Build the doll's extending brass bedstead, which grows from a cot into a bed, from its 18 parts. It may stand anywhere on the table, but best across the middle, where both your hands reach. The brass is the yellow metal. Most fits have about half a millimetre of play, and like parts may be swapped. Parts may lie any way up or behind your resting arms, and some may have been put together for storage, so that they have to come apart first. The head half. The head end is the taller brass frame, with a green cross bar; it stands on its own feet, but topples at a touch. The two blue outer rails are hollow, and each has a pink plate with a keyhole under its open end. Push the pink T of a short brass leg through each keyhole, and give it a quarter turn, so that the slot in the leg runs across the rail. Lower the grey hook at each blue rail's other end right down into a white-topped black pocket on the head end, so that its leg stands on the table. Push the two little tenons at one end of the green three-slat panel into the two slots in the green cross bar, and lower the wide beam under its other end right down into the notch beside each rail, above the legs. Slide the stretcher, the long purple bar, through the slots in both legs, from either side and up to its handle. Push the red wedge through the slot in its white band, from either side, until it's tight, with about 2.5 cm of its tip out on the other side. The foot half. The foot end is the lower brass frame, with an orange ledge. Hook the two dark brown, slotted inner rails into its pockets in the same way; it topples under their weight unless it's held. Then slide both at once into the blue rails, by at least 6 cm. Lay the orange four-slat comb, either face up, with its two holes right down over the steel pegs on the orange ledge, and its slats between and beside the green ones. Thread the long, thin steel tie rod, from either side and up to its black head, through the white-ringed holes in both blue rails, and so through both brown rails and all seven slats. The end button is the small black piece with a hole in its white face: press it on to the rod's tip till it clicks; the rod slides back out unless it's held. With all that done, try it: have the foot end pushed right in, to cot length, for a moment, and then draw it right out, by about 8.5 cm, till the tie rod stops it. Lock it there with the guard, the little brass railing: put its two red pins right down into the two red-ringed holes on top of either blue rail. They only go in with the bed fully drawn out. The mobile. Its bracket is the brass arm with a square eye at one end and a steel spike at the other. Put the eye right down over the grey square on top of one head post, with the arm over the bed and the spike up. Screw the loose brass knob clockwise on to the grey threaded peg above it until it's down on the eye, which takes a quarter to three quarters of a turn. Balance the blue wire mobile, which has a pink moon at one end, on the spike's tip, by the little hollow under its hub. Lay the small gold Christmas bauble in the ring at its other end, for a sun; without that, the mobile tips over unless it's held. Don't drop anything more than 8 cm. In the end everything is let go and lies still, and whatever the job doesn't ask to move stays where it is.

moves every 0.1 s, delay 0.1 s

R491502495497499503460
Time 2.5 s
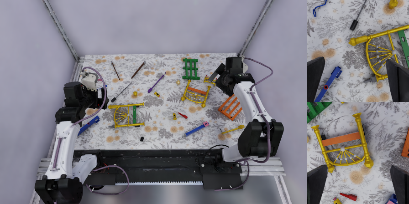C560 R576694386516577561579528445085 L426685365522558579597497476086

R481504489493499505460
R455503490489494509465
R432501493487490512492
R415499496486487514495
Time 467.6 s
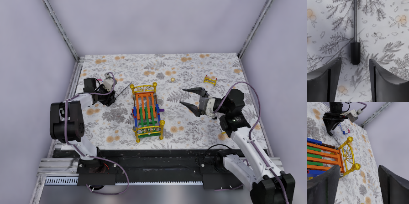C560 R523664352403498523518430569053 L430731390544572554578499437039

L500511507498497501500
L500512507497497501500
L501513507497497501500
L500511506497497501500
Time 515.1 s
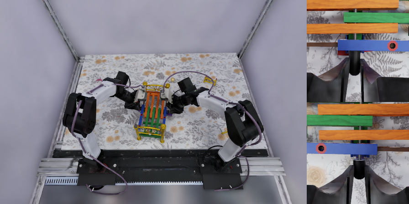C560 R515723364433573508511500599016 L472723370568572489486498401015

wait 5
R500500501 L501500500
R503500500 L502500500
R506500500 L503500500
R507500500 L503500500
R508500499 L503500500
R506500499 L503500500
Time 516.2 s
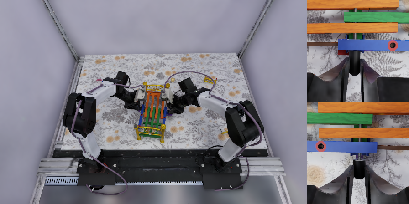C560 R516723364432573508511499599016 L472722370568572489486498401015

R505500500 L503500500
R503499500 L503500500
R503499500
R503499499
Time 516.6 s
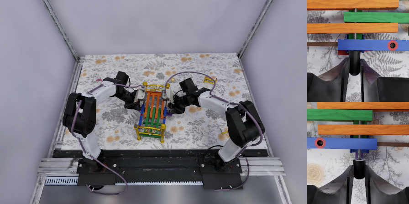C560 R516723364432573508511499599016 L472722370568572489486498401015

R502499499
R501499499
hold
R500498501
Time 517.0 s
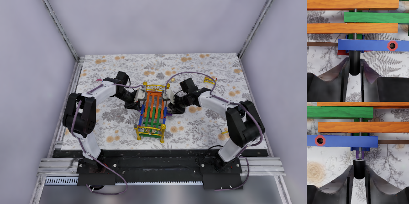C560 R517724364433574508511500599016 L472722370568573489487498401015

R500497501
R499497501
R499497501
R499497501
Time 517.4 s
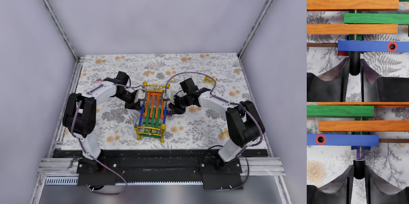C560 R517724364433574507511500599016 L472722370568573489487498401015

R499498501
R499498501
R499499501
hold
R499499501
R499498502
R500498502
R500498502
R500498502
R499497502
R499498502
R499497502
R499497502
R499497502
R498497502
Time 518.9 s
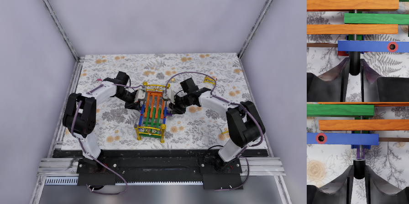C560 R518723364433574508511500599016 L472722370568573489487498401015

R498498502
R499499501
hold
hold
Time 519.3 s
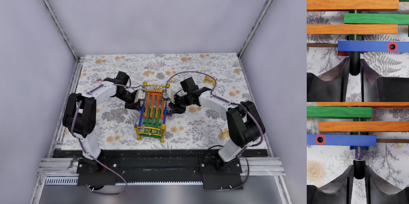C560 R517722364432573508511499599016 L472722370568573489487498401015

hold
R498500500
R497500499
R495500500
R493500500
R492500501
R491501502
R491501502
R491501502
R491501502
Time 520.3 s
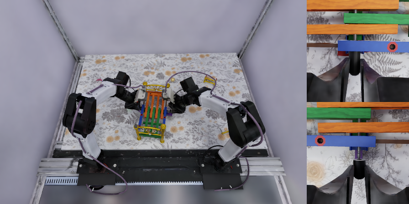C560 R517722364433574508511499599016 L472722370568573489487498401015

R491501502
R491501502
R491501502
R492501502
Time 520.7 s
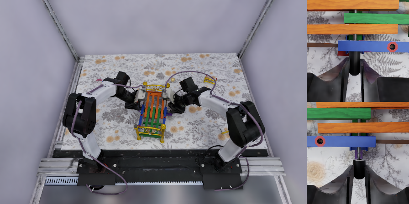C560 R516723364433574508511500599016 L472722370568573489487498401015

R494500503
R497500502
R499500502
hold
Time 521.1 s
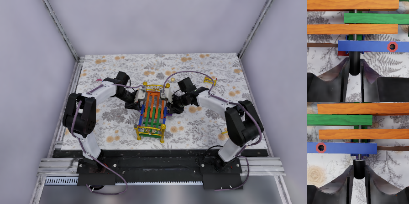C560 R515723364433574508511500599016 L472722370568573489487498401015

R500500502
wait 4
R500500501
R498500501
R497500501 L501500500
R496500502
R495499502
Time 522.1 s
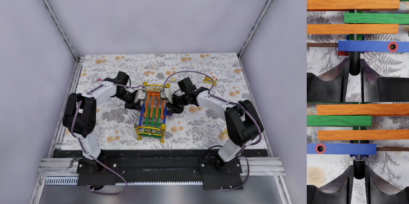C560 R515723364433574508512500599016 L472722370568573489487498401015

R495499501
R495499501
R496499501
R497499501
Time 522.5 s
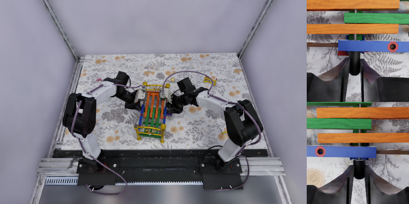C560 R514723365432573508511499599016 L472722370568573489487498401015

hold
hold
hold
hold
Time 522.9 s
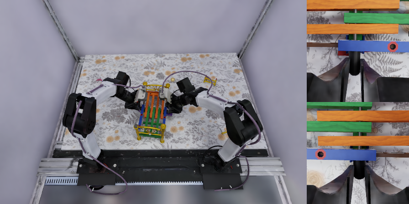C560 R513723365432573508511499599016 L472722370568573489487498401015

hold
L502500500
R500499501
R498499501 L503500499
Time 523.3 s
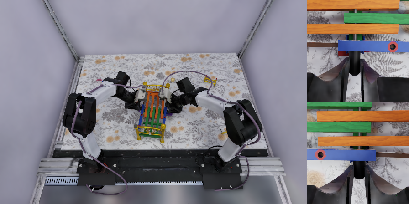C560 R513723365432573508511500599016 L472722370568573489487498401015

R495499501 L504500499
R493499501 L505500499
R491499501500499500490 L506500499
R491499501500499499490 L507500499
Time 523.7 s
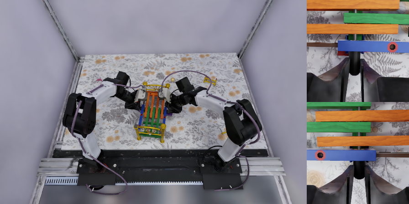C560 R513723365434575508512500599016 L472723370568573489487497401015

R490499501500498499490 L507500500
R492499502501498502490 L507500499
R492499503502499506490 L507500499
R492499502503498506490 L507500499
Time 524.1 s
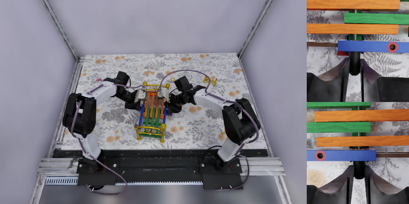C560 R513723365436576507513501599016 L472723370567573490488497401015

R492499502503498506490 L507500500
R491499501502498505490 L506500500
R491499501502498504490 L506500499
R491499501502498504490 L507500499
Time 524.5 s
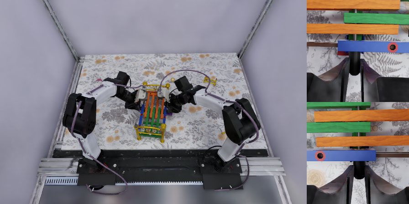C560 R513723365436576508513501599016 L472723370567574490488497401015

R491499501502498504490 L506499499
R491499501502498504490 L506500499
R491499501502498504490 L507500499
R491499501502498504490 L507499499
R491499501502498504490 L507500499
R491499501502498504490 L507500499
R491499501502498504490 L507500499
R491499501502498504490 L507499499
R491499501502498504490 L507499499
R491499500502498504490 L507499499
R491499501502498504490 L507499499
R491499501502498504490 L507499500
R492499500502498504490 L506500499
R493499500502498504490 L506500499
R496499500502498504490 L504499500
R498499500502498504490 L502499500
R500499499502498504490 L500499501500502498490
R503499499503498504490 L499499501500502498490
R503499499503498503490 L499499501500502498490
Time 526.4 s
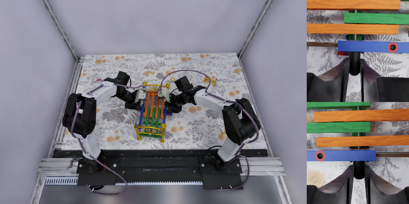C560 R513723365434575507513502599016 L472723370567574490488497401015

R503499499502498502490 L498499501500502498490
R503499499502498501490 L498499501500502498490
R503499499502498501490 L498499501500502498490
R503499499
R503499499
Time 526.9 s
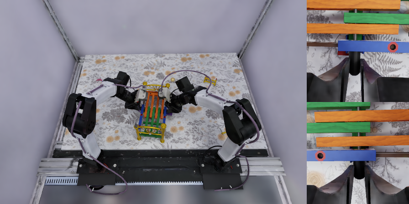C560 R513723365433574508512501599016 L472723370567574490488498401015

R503499499 L500499501500502498490
R503499499 L501499500500502498490
R503499499
R503499499
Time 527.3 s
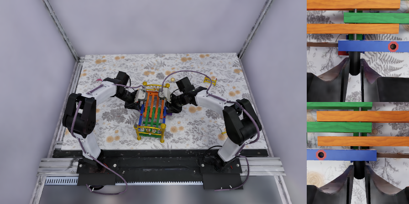C560 R513723365432573507510500599016 L472723370567573490486499401015

R503500499 L502499500
R503500499
R503500499
R503501499
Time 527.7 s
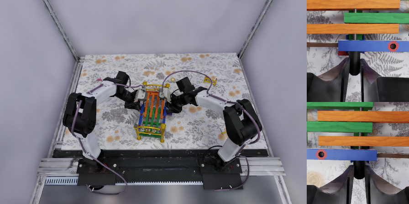C560 R513723365431572507510499599016 L472723370567573489486498401015

R503501499
R502501499
R502501499 L500499500
R503501499
R504501499 L499499500
R504501499 L498499500
R503501499
R503502499
R503502499
R503502499
R503502499
R503502499
R503502499
R503502499
R503502499
R503502499
R503502499
R502502499
R502502499
R502502499
R502502499
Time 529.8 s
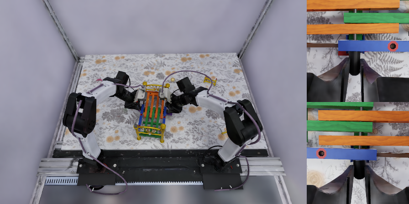C560 R513722365432573507510499599016 L472722370568572489485498401015

R502501499
R502501499
hold
hold
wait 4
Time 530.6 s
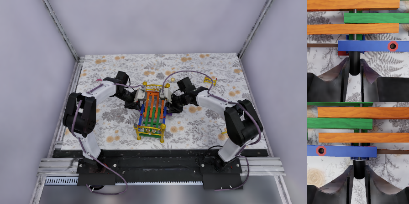C560 R514723365432573507511500599016 L472722370568572489486498401015

hold
hold
L499501500
R500501500 L498501500
L498501500
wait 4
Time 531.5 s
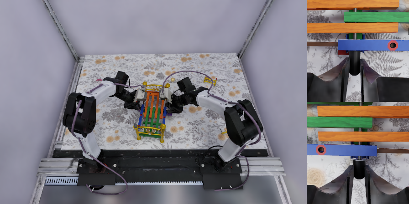C560 R514723364433573507511500599016 L472722370568572489486498401015

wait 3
R498500499 L501500500
R497500499 L502500500
R495500499 L502500500
R493500500 L504500500
R492499500 L504500499
R491499501 L505500500
R491499502 L504500500
R490499502 L504500501
R492499503 L503500501
R494499503 L502500501
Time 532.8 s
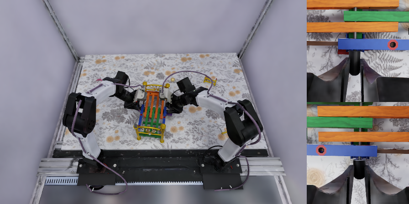C560 R514723364433574508511499599016 L471722370568572489486498401015

R495499503 L501500501
R497499503 L500500501
R497499503
R496499502
R495499501
R495499501 L502500500
R495499501
R495499501
R496499502
R496499502
R497499503
R497499502
R497499503
R497498502
R497498502
R498498502
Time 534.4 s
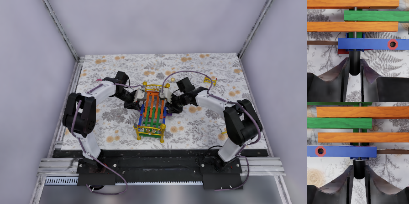C560 R514723365433574508511500599016 L471722370568573489487498401015

R498498502
R498498502
R499498501
R499498501
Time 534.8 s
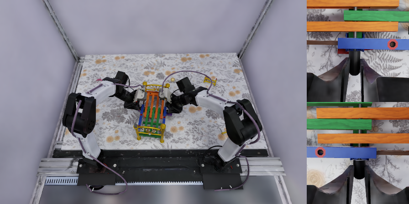C560 R513723365433574507511500599016 L471722370568573489487498401015

R499498501
R499498501
R499498501
R500498501
R499498501
R500498501
R500498501
R500498501
R498499501 L501501500
R497499500 L502500500
R495498500 L503500499
R493498501 L504500499
R492498501 L505501499
R492499502 L505501499
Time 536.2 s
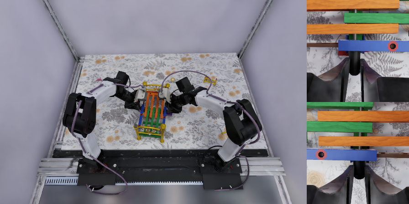C560 R513723365433574508511500599016 L472722370568573489486498401015

R491499501500500499490 L505500499
R491498501 L505500499
R492498502501499501490 L505500499
R493498502502499504490 L505500499
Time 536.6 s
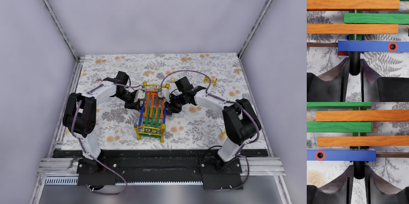C560 R513723365434575507512501599016 L472722370568573489487498401015

R492498501502499504490 L505500499
R491498501502498503490 L505500500
R491498501501498503490 L505500500
R491498501502499503490 L505500500
